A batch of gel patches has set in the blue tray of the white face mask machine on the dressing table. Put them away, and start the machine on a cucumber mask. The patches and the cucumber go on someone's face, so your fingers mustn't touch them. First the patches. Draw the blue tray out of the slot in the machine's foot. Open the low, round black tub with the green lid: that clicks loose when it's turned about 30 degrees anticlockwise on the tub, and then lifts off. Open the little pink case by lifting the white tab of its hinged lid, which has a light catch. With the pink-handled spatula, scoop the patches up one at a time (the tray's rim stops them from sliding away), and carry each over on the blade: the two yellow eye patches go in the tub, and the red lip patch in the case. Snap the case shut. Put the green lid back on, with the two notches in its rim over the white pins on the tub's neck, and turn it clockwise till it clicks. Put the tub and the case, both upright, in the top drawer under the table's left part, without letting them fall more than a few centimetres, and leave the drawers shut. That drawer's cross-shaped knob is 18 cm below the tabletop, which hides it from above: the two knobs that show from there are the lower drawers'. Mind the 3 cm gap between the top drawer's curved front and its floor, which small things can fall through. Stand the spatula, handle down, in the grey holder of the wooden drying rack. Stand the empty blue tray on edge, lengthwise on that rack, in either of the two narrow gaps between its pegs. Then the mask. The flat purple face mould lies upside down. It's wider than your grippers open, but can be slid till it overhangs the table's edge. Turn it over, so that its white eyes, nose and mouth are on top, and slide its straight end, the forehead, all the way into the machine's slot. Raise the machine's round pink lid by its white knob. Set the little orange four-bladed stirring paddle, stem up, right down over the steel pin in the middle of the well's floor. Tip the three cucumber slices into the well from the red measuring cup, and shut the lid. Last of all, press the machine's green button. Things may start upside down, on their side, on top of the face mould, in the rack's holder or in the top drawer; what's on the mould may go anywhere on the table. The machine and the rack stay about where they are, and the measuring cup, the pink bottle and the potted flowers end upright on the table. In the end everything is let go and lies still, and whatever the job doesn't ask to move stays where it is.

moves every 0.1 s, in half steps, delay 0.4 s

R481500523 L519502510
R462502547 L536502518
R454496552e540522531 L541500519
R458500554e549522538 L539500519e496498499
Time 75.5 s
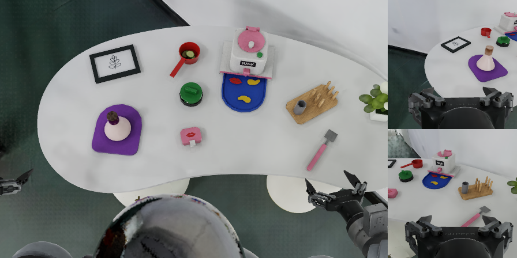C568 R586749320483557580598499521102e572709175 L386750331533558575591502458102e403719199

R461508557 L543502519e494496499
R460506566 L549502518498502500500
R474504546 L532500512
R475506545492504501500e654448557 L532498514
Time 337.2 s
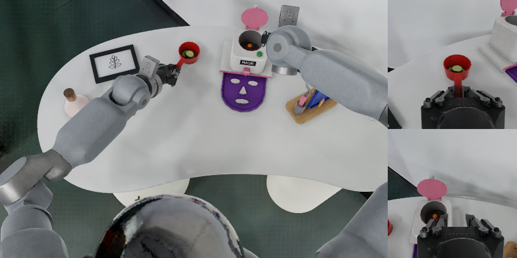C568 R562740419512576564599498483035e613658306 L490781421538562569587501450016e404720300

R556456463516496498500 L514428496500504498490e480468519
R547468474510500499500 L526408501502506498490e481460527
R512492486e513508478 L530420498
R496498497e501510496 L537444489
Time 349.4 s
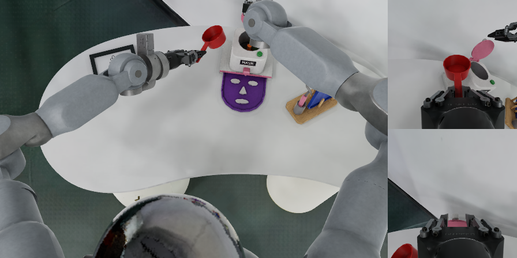C568 R549736447511567573599499486035e595667320 L508757420563553557578451460016e397696315

L461538507518504528490e497508494
L472530504510502519490e499510494
L480534501508502517490
L477540507515502526490
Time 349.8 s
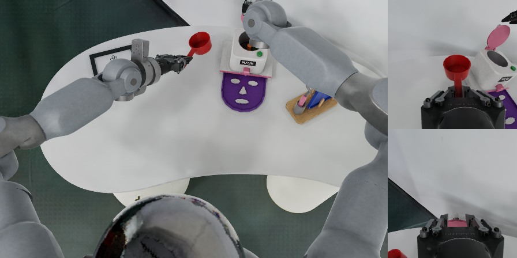C568 R549736447511567573599499486035e595667320 L498765420554558561584468455016e394694313

L484546502513502527490
L498536498510504519490
L502526500505502509490
L500526500
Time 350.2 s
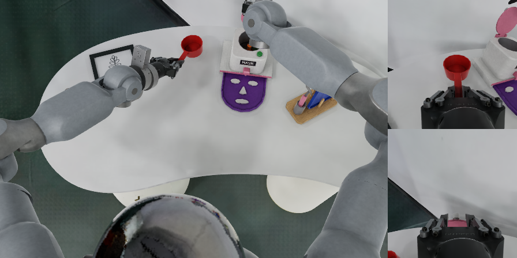C568 R549736447511567573599499486035e594668320 L491772422545560566587488451016e394695313

L502514502e505516495
L502504500e503512494
L502502500500500498520
L504502499500500500520
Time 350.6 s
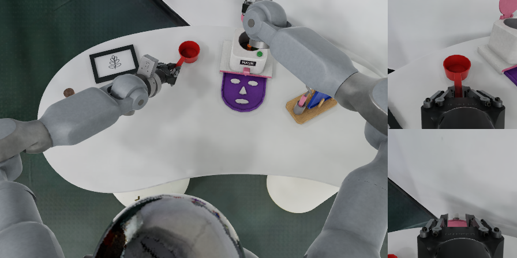C568 R549736447511567573599499486035e594668320 L490780422539561569587501450016e396697314

L504502499500500500517
L504498499500500500505
L504498499
hold
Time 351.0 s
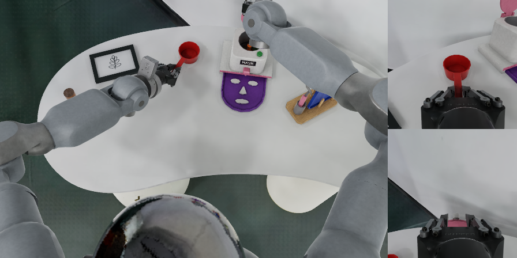C568 R549736447511567573599499486035e594668320 L489781422539561569587501450023e397698313

L504498499
L504498499
L504498499
L494482487
L487468475
L485464476
L494476487
L498480488
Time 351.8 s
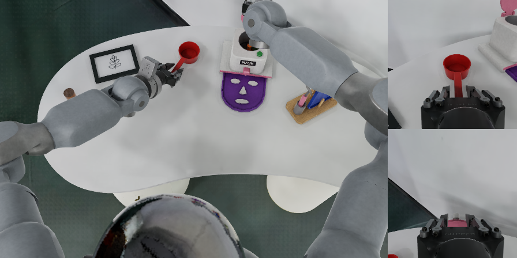C568 R549736447511567573599499486035e594668320 L489781421539561569587501450034e396698313

L490482487
L491480489
L495482493
L495486493
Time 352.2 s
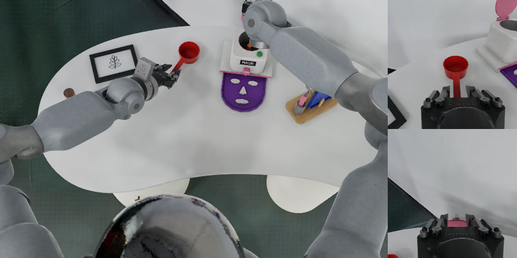C568 R549736447511567573599499486035e594668320 L487776417539561569587501450034e391696311

L493488495
Re500490502 L493488495
Re500490502 L493488495
L494488497
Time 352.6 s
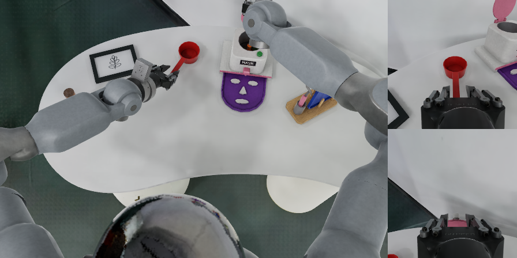C568 R549736447511567573599499486035e594667320 L486773415539561569586501450034e389695309

L496492499
L498494500
L496496502
L496498502
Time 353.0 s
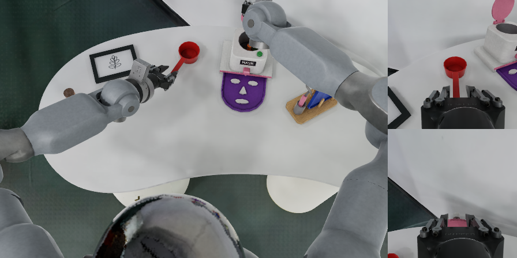C568 R549737447511567573599499486035e594667320 L485771413539561569586501450034e387694308

L496498502
L496498502
hold
hold
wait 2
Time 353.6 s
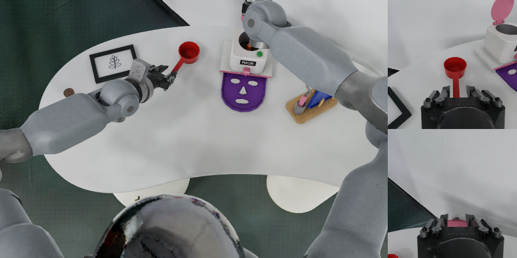C568 R549736447511567573599499486035e594666320 L485771413539561569587501450034e387694308

R502514516
R504530532
R507532511
R506524483
R499514460
R495514444
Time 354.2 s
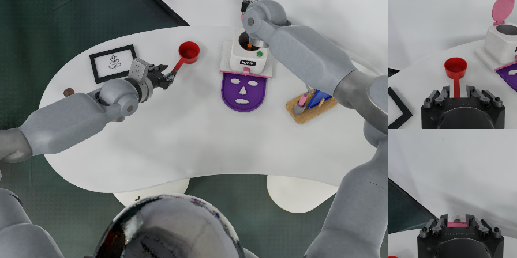C568 R548737449510567574599500486035e593667321 L485770413539561569587501450034e387694308

R492524438
R490532439e533528476
R493540442e527536476
R491544447
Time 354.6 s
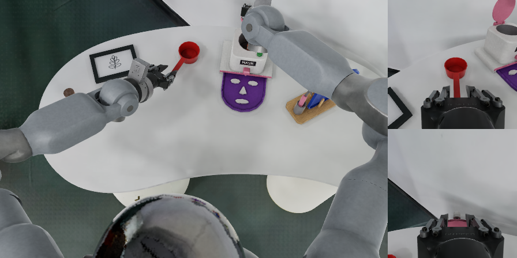C568 R549740446511566574599499485035e594669320 L485770413539561569587501450034e387694308

R494548456
R497550460
R500552470
R503550479
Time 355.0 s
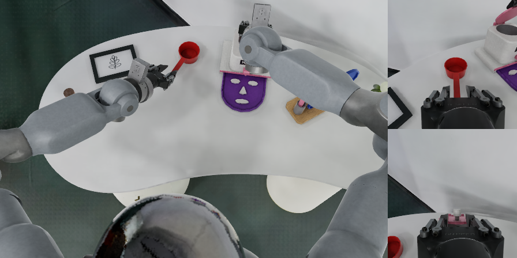C568 R547746435511567574599499486035e600673316 L485770413539561569587501450034e387694308

R503538490
R503528494e497524494
R500514498e498518496
R500508498
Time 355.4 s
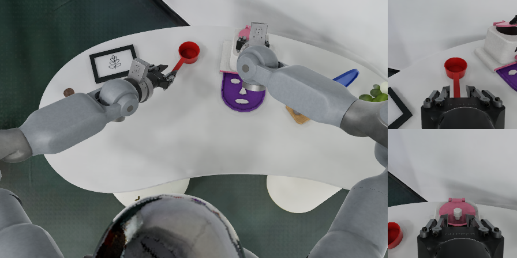C568 R546755429511567574599500486035e602677314 L485770413539561569587501450034e387694308

R501472496
R501442490
R510440487492500501500
R520460479482500502500
